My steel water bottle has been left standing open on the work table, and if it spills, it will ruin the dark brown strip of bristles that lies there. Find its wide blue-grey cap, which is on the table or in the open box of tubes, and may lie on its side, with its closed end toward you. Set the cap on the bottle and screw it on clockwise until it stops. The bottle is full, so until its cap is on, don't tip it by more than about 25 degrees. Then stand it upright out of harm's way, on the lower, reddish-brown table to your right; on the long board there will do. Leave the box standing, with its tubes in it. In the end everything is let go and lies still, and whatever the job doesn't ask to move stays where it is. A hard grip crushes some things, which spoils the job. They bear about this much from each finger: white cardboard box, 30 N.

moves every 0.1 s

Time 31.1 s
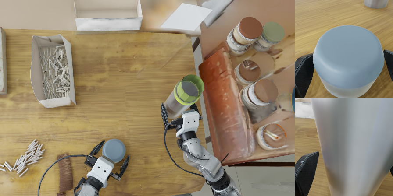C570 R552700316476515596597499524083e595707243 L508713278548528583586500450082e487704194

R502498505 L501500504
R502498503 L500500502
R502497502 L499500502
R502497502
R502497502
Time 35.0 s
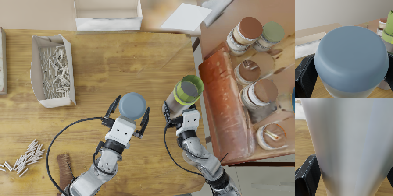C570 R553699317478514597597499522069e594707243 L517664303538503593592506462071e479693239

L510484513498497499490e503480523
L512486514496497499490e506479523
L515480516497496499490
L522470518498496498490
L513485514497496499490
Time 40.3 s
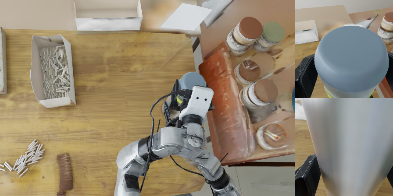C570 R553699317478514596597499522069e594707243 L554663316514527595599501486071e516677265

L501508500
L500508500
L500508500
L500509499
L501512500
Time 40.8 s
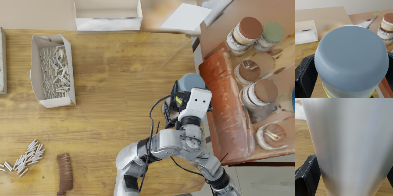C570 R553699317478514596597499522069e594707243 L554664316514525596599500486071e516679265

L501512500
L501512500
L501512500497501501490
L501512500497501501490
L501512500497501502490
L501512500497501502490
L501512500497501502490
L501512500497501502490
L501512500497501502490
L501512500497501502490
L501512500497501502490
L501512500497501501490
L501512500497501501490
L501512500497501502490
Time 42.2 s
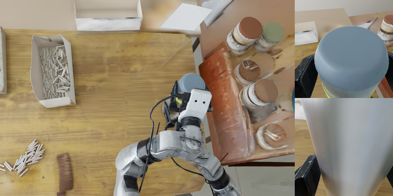C570 R553699317478514596597499522069e595707243 L554664316513524596599500486071e515680265

R499498500500492500490 L502513500496509502490
R498496500500485500490 L503513499496518502490
R496494499499479500490 L504514498496525502490
R495493498499478501490 L503514498497526502490
R495493497500478502490 L504514497497526503490
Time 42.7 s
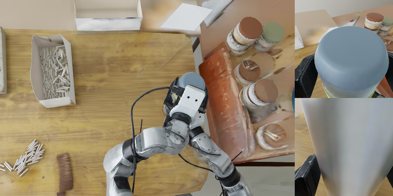C570 R552699317458517589590498543069e602704244 L555664316539523589592498461071e507680264

R494493498500477503490 L504514497497525504490
R494493498501477503490 L503514497497525504490
R495493498501477502490 L502512497497524503490
R495493498501478502490 L502509497498524502490
R496493498501478503490 L502509497498524502490
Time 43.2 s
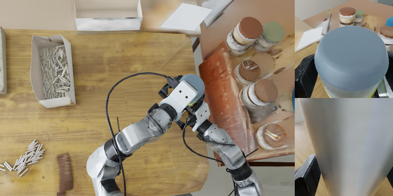C570 R551699316431518570571499570069e608698247 L557666315568525569572501430071e497677262

R496493498501477503490 L502509497498525502490
R497493497501477503490 L502509497498525502490
R498493498501478503490 L501509497497524502490
R499493498501478503490 L501509497497524502490
R499493498501478502490 L500509496497524502490
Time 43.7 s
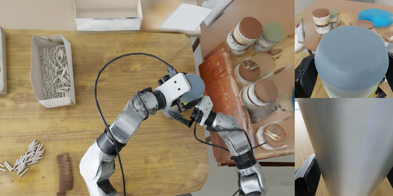C570 R549699315412517543544502590069e608693252 L558666314588526541542501409071e495671261

R500493498502479502490 L500509496497524501490
R500493498502479502490 L500509496498525501490
R500493498502478503490 L499509496498525501490
R501493499502486502490 L498509497498516501490
R501494499501493502490 L497509498498508501490
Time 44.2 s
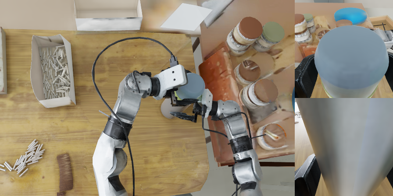C570 R548699314403517519519502598069e602688259 L558666314596525513513501401071e502665264

R502493499502498502490 L498509497498503502490
R502493500 L498508499497501502490
R502493500 L499508498498501502490
R502493500 L499508498
R502493500 L499508498
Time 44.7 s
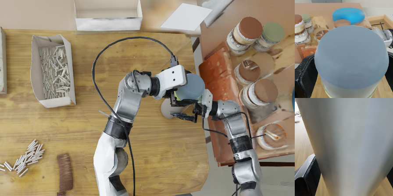C570 R548699314403517518518501598069e602688259 L558666313596526511511501401071e502665264

R502493500 L499508499
R502493500 L498508499497500501490
R502493500 L498508499497500501490
R502493500 L499508499
R501493500 L498508499
R501493501 L498508499
R501494501 L498508499
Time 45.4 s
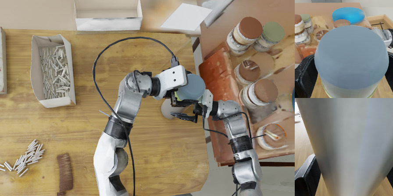C570 R549699313403516517518502598069e602688259 L558666313596526511511501401071e502665264

R501494501 L497508499
R500494501 L497508500
R500494501 L497508500
R500497501501500504514 L497508500
R501499500501500506514 L497508500
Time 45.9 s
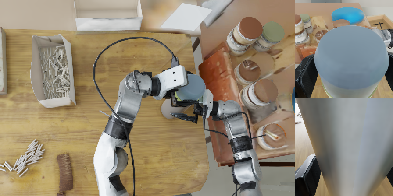C570 R549698313402514515516501599075e602689259 L558666313596526510510502401071e502665264

R501502500502500506512 L497508500
R502507505500511502500 L497508500
R502507507499520500500 L498508500
R501502506500525500500 L498508500
R498497506500526500500 L499508500
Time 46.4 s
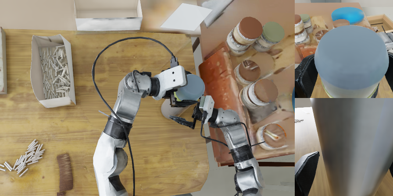C570 R549699313406510533533501594082e606694253 L558666313596526510510502401071e502665264

R499497507500527500500 L499508500
R501498507500527499500 L499508500
R503500507500527499500 L499508500
R504501507500527499500 L499508500
R504502506500527499500 L499508500
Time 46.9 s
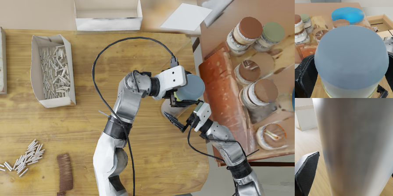C570 R549698314424509564564502576082e607700245 L558666313596526510510502401071e502665264

R506502506500528498500 L499508500
R507503505500528497500 L499508500
R507505504500528497500 L499508500
R508507503499527497500e477516492 L499508500
R508506502499527496500 L499508500
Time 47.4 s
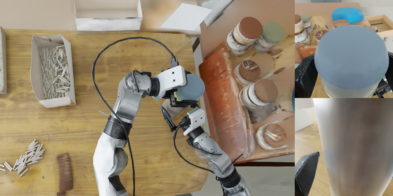C570 R550698316452509587588503548082e602705242 L558666313596526510510502401071e502665264

R509505502500520496500 L499508500
R507505501500511496500 L499508500
R505506500500505496500 L499508500
R503506499500503497500 L499508500
R503505499500503497500 L499508500
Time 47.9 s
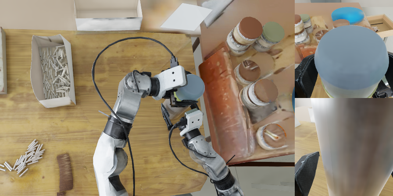C570 R551698317461509592592501539082e598707242 L558666313596526510510502401071e502665264

R503505500500503497500 L499508500
R503505500500503498500 L499508500
R503505500500503498500 L499508500
R504505500500503498500 L499508500
R504505499499503497500 L499508500
R504505499499504497500 L499508500
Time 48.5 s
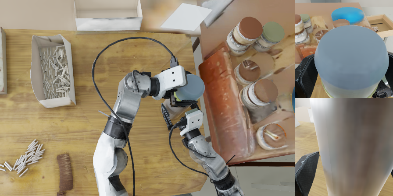C570 R551698317461509592592501539082e598707242 L558666313596526510510502401071e502665264

R503505499499504498500 L499508500
R503505500500503498500 L499508500
R502505500500503498500 L499508500
R503505500500503498500 L499508500
R503505500499503498500 L499508500
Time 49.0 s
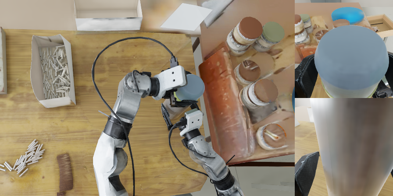C570 R551698317462509592592501538082e598707241 L558666313596526510510502401071e502665264

R503505499499503498500 L499508500
R503505500499503498500 L499508500
R503504500500503498500 L499508500
R503504500500503498500 L499508500
R505504500500503498460 L499507500
R506504500500503498460 L499508500
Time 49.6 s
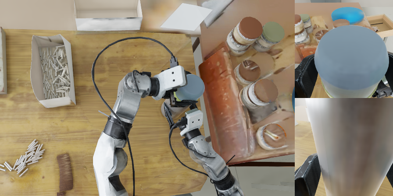C570 R551698317463509592593501537070e598707242 L558666313596526510510502401071e502665264

R504504499500502498460 L499508500
R504504500500502498460 L499508500
R503502499500494498460 L499507500
R501500499499486498490 L500508500
R500498498499479499490 L500507499
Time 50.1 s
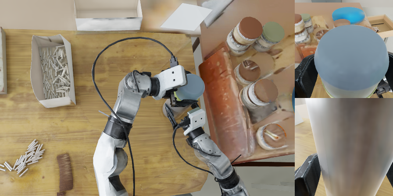C570 R552698317453511588588499547070e602705242 L558666313596526511512501401071e502665264

R498496497499477500490 L499507499
R497496497500477501490 L499507498
R496497497501476501490 L498507498
R495497497501476502490 L499507497498502501490
R495497497501476501490 L499507497498502501490
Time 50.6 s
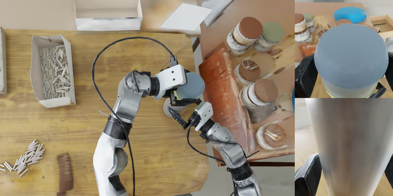C570 R552698316426512567567500574069e608699246 L558666314596526513513502401072e502665264

R496498496501475501490 L499507496498502501490
R495498495501475501490 L500506495497503501490
R495497495501475502490 L500506496498502501460
R495498494501474501490 L501506495498503501460
R495498492501473501490 L501505493498504501460
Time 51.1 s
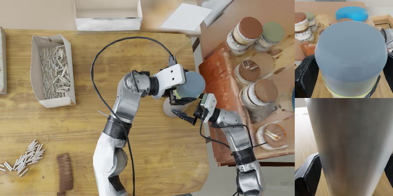C570 R551698316408511537537502593070e606693253 L557667315595526515515502401071e502665264

R495498492501474501490 L501505493497504501490
R495499493501482501490 L502505493497504501490
R496500494501490501490 L502505493497504500490
R496500495502495500490 L502505493497504500490
R495499496501497499490 L502505494497504500490
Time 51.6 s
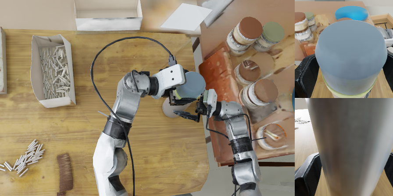C570 R551697315403509521521502598070e602689259 L557667315595526514514502401071e502665264

R495500496501497499490 L502505494497503500490
R495500496501497499490 L502505494498503500490
R495499496501497500490 L502505494498503501490
R495499496 L502505494497503500490
R495499496 L502505494497503500490
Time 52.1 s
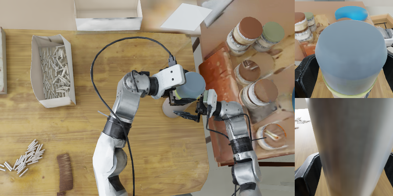C570 R551697315403510521521502598070e602689259 L557667314595526514514502401071e502665264

R495499496 L502505494497503500490
R495499496 L502505494497503500490
R495499496 L502505494497503500490
R495499496 L502505494497503500490
R495499496 L502505495498503500490
R495499496 L500501497499501500514
R495499496 L499498499500499500511
R497494500502499501490 L487495497500499500510
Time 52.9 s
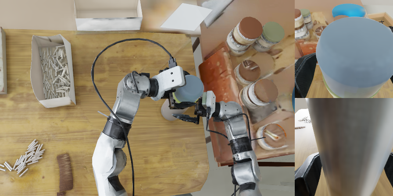C570 R550697312402509515515502599070e602689259 L557668313595528512513500401080e501666264

R503488512503506502490 L476486499502498499500
R503475511504505502490 L467482497
R503462509506504502490 L467481495
R509459507506507502490 L469481495502501497500
R515464506505511502490 L472481495503501497500
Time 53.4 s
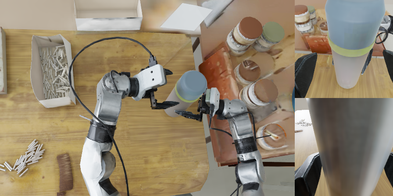C570 R551690313403510520520499598070e605688258 L543665312595529513514499401081e495664261

R528476506504517502490 L478483496503500498500
R537484506503521503490 L482485497503500498500
R543484506504524504490 L491489499503500498500
R544481506505524504490 L496491500503500498500
R530480506506517503490 L498491501503500499500
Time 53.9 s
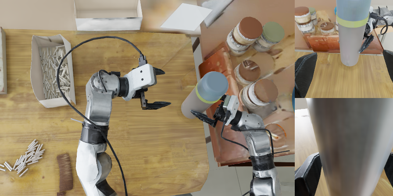C570 R566690313412511545546501589070e616690247 L538663311595528513513499401081e493663260

R531480507506517503490 L498491500
R537482507506520502490 L499492501
R534485507505518502490 L500493500
R536483506506518502490 L500493500
R539482505506520502490 L500493500
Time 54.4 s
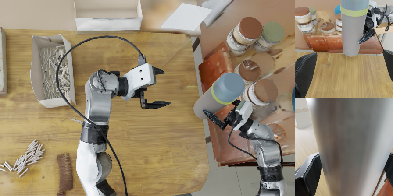C570 R578689313423511563563501578070e621691239 L538663311595528513514500401081e493662260

R535484506506518501490 L500493500
R537482506506519501490e504503486 L500493500
R540481505507520501490e503504485 L500493500
R537484505506518500490 L500493500
R537489506506517498490 L500494500
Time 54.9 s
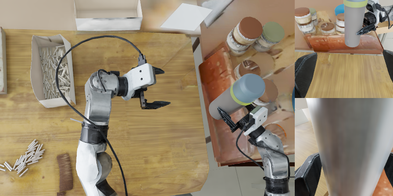C570 R591689314439510579579502561070e623693232 L538662311595528513514500401081e493662260

R534491504506516499490 L500495500
R530500504506514499490 L500497500e497495498
R523506505507511499490 L500497500e497495498
R514507505507506498490
R512511505505505497490
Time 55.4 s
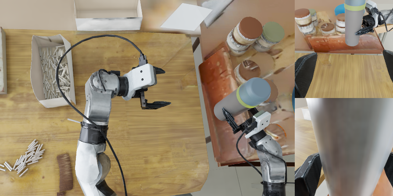C570 R597695314448509585585501552070e621696229 L538662311595529513513502401081e492661260

R510509504504504497490 L499498501
R509506504505504498490 L499498501
R510504502504504498490 L499498501
R510503501502504498490
R510502501501504497490
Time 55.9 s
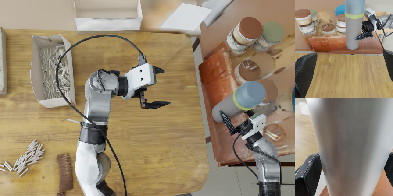C570 R598701314449510585586502551070e620698228 L537661311595528513513502401081e492661260

R509498502502503498490
R509497502502503498490
R509498501502504498490
R509500501501504498490
R509503501500504498490
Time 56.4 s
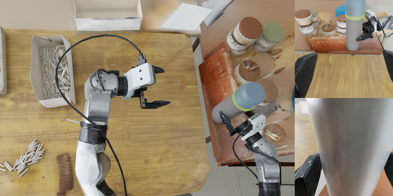C570 R598702314448510585586502552070e620698228 L537661311595527513514502401081e492661260

R509505500499504498490
R509504501499504498490
R509504501499504498490
R509504501499504498490
R509504501500504498490
R509504500499503498490
R509504500499503498490
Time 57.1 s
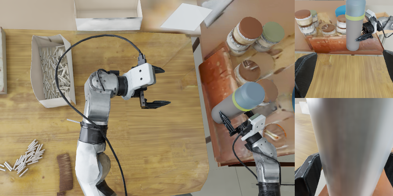C570 R597702314448510585586502552070e620698228 L537661311595527513514502401081e492661260

R509504501499504498490
R510504501499504498490
R510504501499504498490
R509504501499504498490
R510504501499504498490
R510504501499504498490
R509504501499504498490
R505502500500502499514
R501500499500501500513
R502500498500501500511
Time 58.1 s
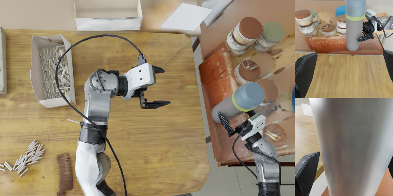C570 R596700314447508584585501553081e620698227 L537661311595527513513502401081e492661260

R506504496
R515504487497503499500
R521502479497503498500
R519501482498503498500
R518498485499504499500
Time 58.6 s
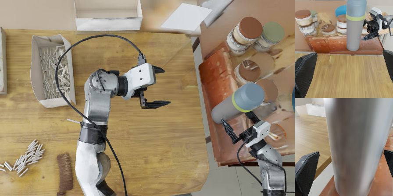C570 R599699307446508584584502554082e622697222 L537661311595527513513502401081e492661260

R518497487499504499500
R519497486498504498500
R517497489498504498500
R515500491498504499500
R514502492498504499500
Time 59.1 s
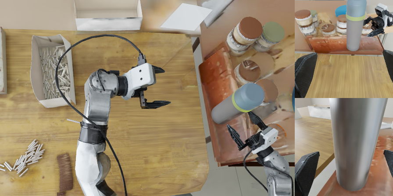C570 R602696302446507584584502554082e623695217 L537661311595527513513502401081e492661260

R514502493498504498500
R514502494498504498500
R514501494498504498500
R514502494498504498500
R513503496497504498500
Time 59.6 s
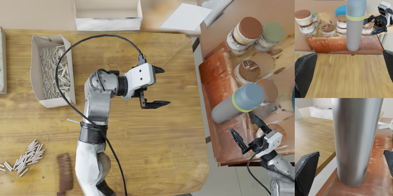C570 R604695299445507583584502555082e624694215 L537661311595527513513502401081e492661260

R512504498497504498500
R511505500497505498500
R510507500497505499500
R510508500497505499500
R511508500497505499500
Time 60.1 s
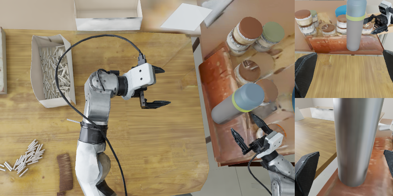C570 R603694299445507583583502555082e624693214 L537661311595527513513502401081e492661260

R511508500497504498500
R511508500497504498500
R511508500497505498500
R511507500497505498500
R511507500497505498500
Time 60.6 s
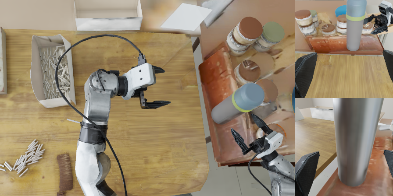C570 R604694299445507583583502555082e624693214 L537661311595527513513502401081e492661260

R510508500497504498500
R511508500497504498500
R511508500497505498500
R511508501497505498500
R511507500497505498500
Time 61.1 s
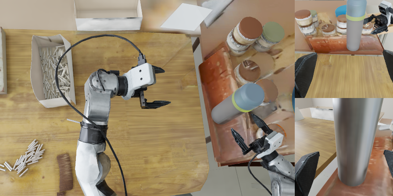C570 R604694299445507583584502555082e624693214 L537661311595527513513502401081e492661260

R510507500497504498500
R510507500497504498500
R511507500497505498500
R511507501497505498500
R511507500497505498500
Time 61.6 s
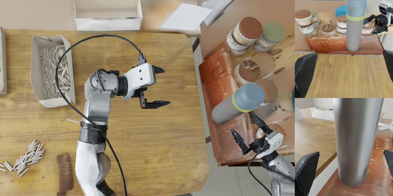C570 R604694299445507583583502555082e624693214 L537661311595527513513502401081e492661260

R511508500497504498500
R510508500497504498500
R511508500497505498500
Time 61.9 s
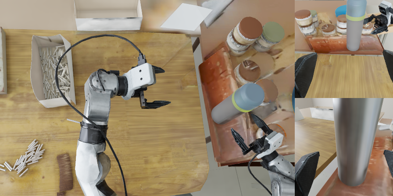C570 R604694299445507583584502555082e624693214 L537661311595527513513502401081e492661260

done
